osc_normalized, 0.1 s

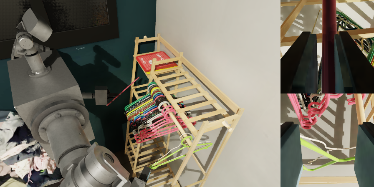R 226 -323 194, 87 50 1, -1 -1 100, 30. L 377 267 122, 88 -45 -12, 8 -12 99, 8. Camera 20 -580 955, 41 62 -67, 83 -55 0

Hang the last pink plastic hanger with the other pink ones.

[0.000, 0.000, 0.000, 0.000, 0.000, 0.000, 0.27, -0.129, 0.007, 0.093, -0.076, -0.050, -0.029, 1.00]
